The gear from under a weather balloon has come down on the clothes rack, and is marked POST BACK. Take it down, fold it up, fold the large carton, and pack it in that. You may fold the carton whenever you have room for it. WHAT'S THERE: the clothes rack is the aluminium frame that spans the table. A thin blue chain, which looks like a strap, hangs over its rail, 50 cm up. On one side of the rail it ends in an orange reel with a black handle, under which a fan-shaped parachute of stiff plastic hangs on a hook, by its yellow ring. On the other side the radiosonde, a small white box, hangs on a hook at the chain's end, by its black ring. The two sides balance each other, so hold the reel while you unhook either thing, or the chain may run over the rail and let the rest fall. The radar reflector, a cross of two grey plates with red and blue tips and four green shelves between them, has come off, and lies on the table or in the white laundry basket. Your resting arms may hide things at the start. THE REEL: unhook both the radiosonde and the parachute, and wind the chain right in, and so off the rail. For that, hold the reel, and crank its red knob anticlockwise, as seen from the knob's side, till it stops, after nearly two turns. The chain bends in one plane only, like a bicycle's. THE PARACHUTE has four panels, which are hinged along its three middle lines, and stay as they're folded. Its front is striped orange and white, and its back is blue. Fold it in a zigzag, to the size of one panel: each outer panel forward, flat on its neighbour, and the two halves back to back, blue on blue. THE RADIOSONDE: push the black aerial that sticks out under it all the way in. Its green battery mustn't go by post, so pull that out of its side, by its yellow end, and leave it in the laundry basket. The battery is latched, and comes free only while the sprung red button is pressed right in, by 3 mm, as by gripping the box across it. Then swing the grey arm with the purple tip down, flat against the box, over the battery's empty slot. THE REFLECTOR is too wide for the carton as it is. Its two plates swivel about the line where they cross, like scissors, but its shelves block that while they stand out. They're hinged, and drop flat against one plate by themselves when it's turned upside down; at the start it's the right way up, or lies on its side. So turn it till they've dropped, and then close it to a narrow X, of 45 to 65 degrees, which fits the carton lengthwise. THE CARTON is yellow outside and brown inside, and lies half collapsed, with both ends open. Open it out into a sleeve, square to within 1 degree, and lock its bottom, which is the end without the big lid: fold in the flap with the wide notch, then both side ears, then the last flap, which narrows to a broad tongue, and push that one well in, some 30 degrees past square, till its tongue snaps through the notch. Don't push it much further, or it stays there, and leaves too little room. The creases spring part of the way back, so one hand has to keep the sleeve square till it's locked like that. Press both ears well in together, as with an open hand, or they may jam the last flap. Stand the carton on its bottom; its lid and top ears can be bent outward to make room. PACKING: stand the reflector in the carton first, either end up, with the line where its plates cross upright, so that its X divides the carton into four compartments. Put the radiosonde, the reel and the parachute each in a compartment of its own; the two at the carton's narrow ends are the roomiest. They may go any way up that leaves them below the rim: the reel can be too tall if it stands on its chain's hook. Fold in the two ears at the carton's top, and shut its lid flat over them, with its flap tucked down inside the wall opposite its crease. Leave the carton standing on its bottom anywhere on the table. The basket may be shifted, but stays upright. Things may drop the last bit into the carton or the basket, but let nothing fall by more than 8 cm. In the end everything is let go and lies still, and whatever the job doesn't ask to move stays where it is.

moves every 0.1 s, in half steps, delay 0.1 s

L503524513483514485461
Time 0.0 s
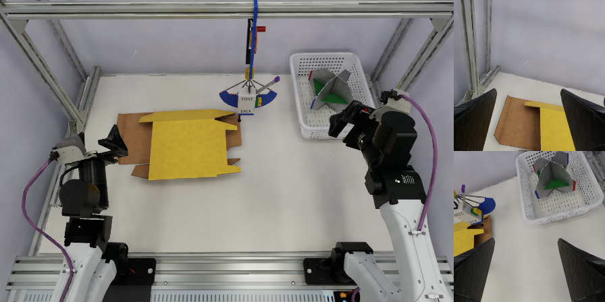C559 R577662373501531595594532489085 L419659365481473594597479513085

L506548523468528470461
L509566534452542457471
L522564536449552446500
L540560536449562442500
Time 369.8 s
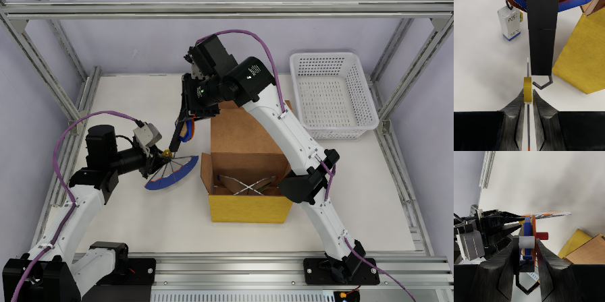C559 R473660372438572531577550539024 L461692364576537553558498419008

R496496503 L500494500
R496498503 L500496500
L501496498
L501496498
R501498498502500501490 L489494508
R502494496 L476492517
R504494497 L464488526
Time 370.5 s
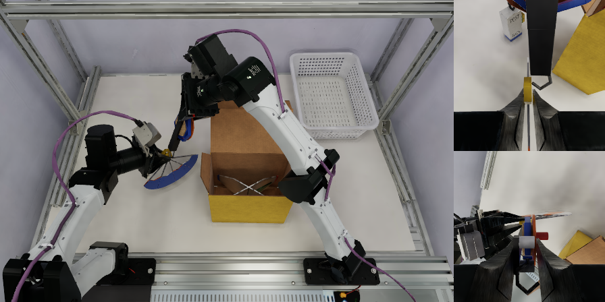C559 R472660372437571532577550540024 L460692365575537555559499419008

R505496496 L476484519503506499492
R505496496 L494476508504510500492
R505496496 L509476496505514498492
R505496496 L513480493504512497492
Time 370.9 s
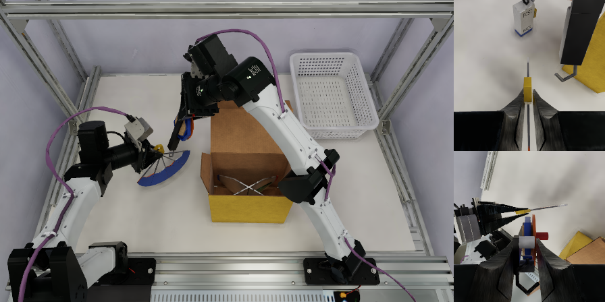C559 R472660373437571532577550540024 L455693368573538556562498421008

R505496496 L510482494504510497492
R505496496 L508482497503508499492
R505496496 L508482497503508499492
R505496496 L508482497503508499492
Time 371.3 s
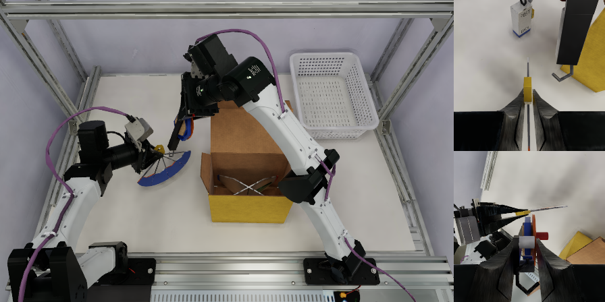C559 R472660373437571532577550540024 L455692368574538555561498421008

R505496496 L508482497504508497492
R505496496 L508482497505508498492
R505496496 L508482497505508498492
R505496496 L507482499505508498492
R505496496 L507482499505508498492
R505496496 L508482497504508497492
R505496496 L508482497505508498492
R505496496 L507482499505508498492
R505498496 L507482499504508500492
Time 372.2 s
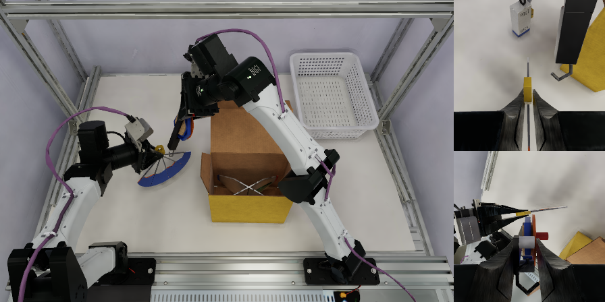C559 R472659373437571532577550540024 L455693368574538555560497420008

R505502494 L507482499504508500492
R505504494 L507482499504508497492
R506506492 L507482499504508497492
R508506493 L507482499504508497492
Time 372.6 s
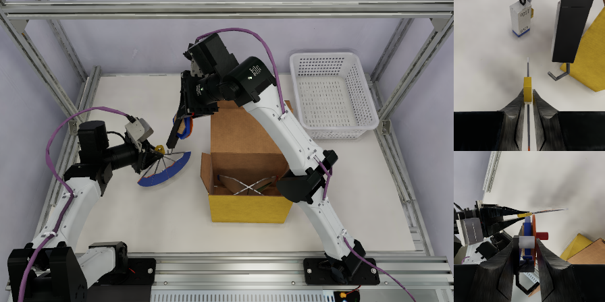C559 R472659373436570533576551540024 L455693368574538555560498420008

R508504493 L507482499503508499492
R506504492 L507482499503508499492
R506504492 L507482499503508499492
R506504492 L507482499504506497492
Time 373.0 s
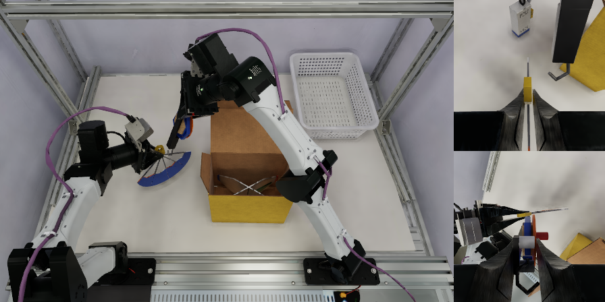C559 R472659373436570533576551540024 L455692368574538555560498420008

R505502494 L507482499504506497492
R501500498500500500490 L507484499504506497492
R500500500 L505486498503506499492
L505486498503506499492
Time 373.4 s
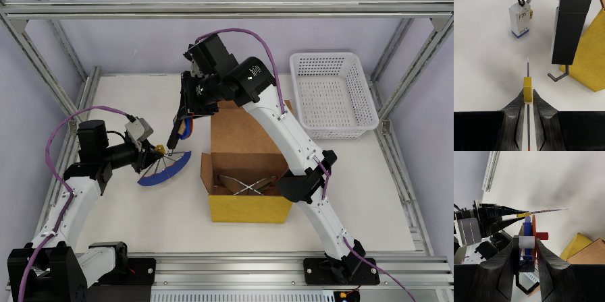C559 R472659373437570533576550540024 L455692368575538555560498420008

L505486498503506499492
L505488498
L505488498
R501494498 L504490500
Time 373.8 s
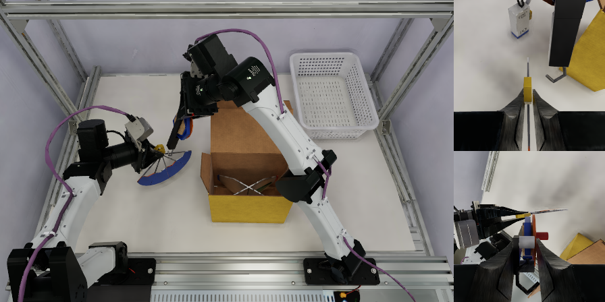C559 R471660373437570533577550540024 L456691368575538554559498419008

R503492499 L504494500
R504490497 L503494499
R505488496 L503494499
R505484496 L503494499
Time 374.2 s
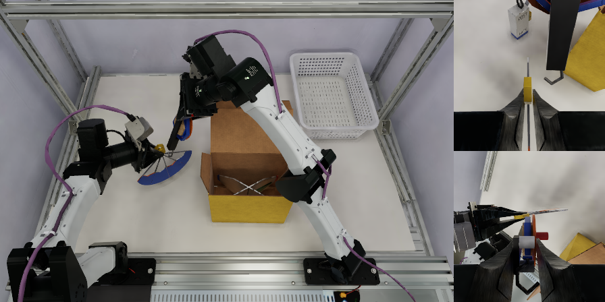C559 R471661374437571532577550540024 L456691368576537554558498419008

R505484496 L503494499
R505484496 L503492499
R505482496 L503494499
R505484496 L503494499
R505482496 L503494499
R505482496 L503494499
R505482496 L503494499
R505484496 L503494499
R505484496 L502494501
R505484494
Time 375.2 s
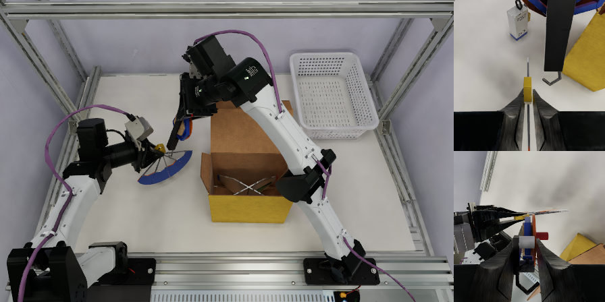C559 R471661374437571532577550540024 L456690367576537553558499418008

R505484494
R505484494
R505484494
R505482494
R505484494
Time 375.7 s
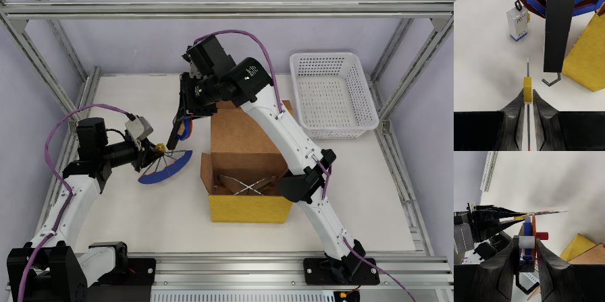C559 R471660374437571532577550540024 L456690368577537553557499418008

R505490494
R505490494
R507490495
R507488495
R505490494
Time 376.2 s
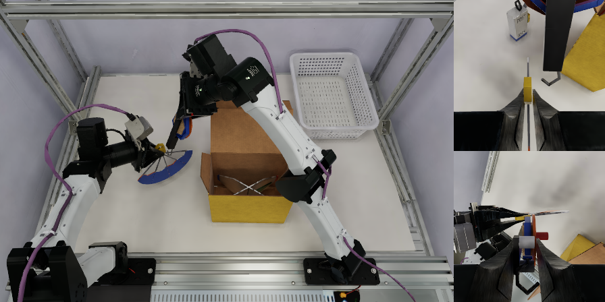C559 R471660374436570533576551540024 L456690368577537553557499418008

R505498494
R505498494
R505498494
R505498494
R505498494
R507498495
R505498494
R505498494
R505498494
R505496496
R505498496
R505498496
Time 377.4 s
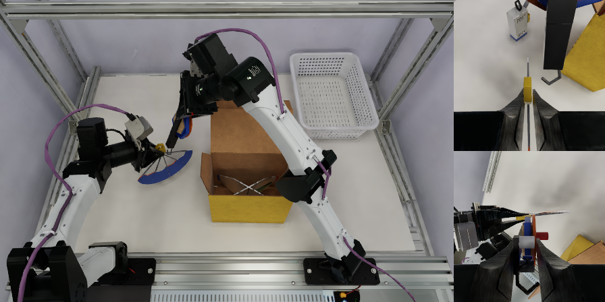C559 R471659374436569533576551540024 L456690368577537553557499418008

R505500496
R505498496
R505496496
R505496496
